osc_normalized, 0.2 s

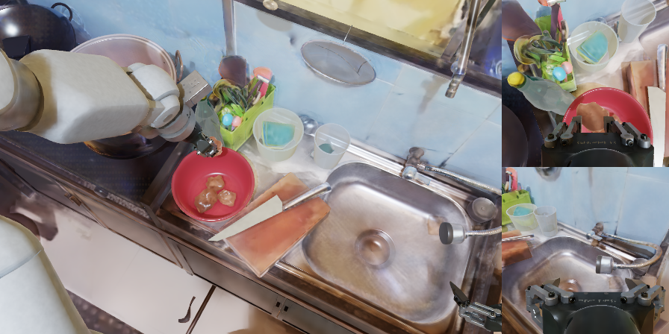R 294 -341 186, 77 22 -60, 27 -96 0, 102. L 517 214 186, 23 -24 -94, -71 -71 0, 33. Camera 81 74 1007, 44 5 -90, 12 -99 0

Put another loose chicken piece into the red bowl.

[0.000, 0.000, 0.000, 0.000, 0.000, 0.000, -1.00, -0.038, -0.050, -0.150, 0.028, 0.010, -0.020, 0.47]
